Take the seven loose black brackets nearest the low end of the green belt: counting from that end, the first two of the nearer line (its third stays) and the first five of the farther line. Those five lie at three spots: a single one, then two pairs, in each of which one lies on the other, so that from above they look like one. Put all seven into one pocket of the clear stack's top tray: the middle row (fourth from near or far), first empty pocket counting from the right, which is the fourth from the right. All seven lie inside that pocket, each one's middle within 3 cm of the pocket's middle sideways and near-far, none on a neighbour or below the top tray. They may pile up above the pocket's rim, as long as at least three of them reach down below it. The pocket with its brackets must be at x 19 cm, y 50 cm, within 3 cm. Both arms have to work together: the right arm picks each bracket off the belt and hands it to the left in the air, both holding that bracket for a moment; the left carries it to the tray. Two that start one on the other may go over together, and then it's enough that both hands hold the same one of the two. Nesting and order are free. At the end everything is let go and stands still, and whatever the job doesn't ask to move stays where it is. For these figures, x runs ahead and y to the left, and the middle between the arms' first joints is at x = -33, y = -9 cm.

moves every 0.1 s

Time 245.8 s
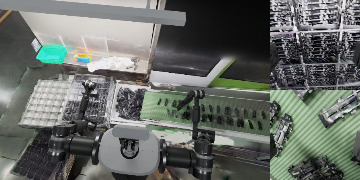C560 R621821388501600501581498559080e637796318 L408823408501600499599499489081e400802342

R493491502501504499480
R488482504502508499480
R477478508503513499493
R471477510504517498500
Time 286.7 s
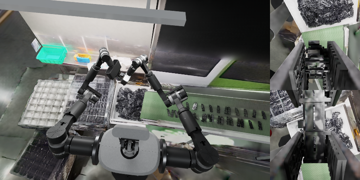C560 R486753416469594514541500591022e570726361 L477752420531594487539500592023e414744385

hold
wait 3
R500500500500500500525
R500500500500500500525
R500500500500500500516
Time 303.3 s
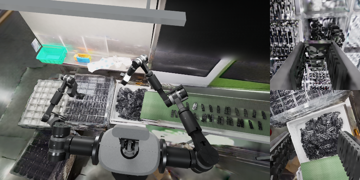C560 R487753416469594514540500592046e571726361 L366826420504600498506502600022e342777342

hold
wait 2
R503502501500501500500e504504501
R514509505499505501500e511512502
R529519509498511501500e521523504
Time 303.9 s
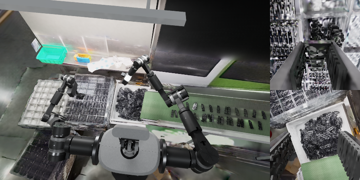C560 R490754417469594515545501589046e574729362 L366825421504600498506502600022e342776342

R544530511496515500500e531533503
R557540512495519499500e539541501
R568550509495523499500e547550496
R577558502495526498500e554557490
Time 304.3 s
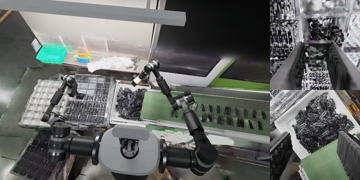C560 R515772421475595517571506570046e591747361 L366825421504600498506502600022e342776342

R585565492495528496500e558560482
R589569482495528495500e561560473
R590570471495528494500e562558465
R589567460496528493500e562553457
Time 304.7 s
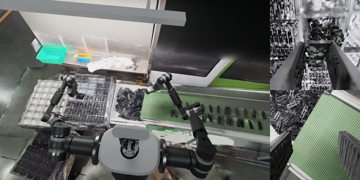C560 R551799411490598519594503533046e615770350 L366825421504600498506502600022e342776342

R586562451497527492500e560547451
R581555444498525491500e557539448
R573546441499522491500e552531448
R563538442499518491500e546523450
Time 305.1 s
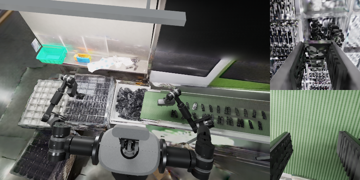C560 R583819388508598518600492497046e638785330 L366825421504600498506502600022e342776342

R553529446500515492500e539515455
R542521454500512494500e532510462
R530514465500508495500e523505472
R521506481500504496500e504512479
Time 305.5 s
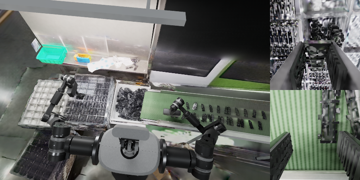C560 R598828370518597515597485480046e656782320 L366825421504600498506502600022e342776342

R514499495500501497500e480534476
R504499500e467547473
Re464551472
Re464551472
Re465551472
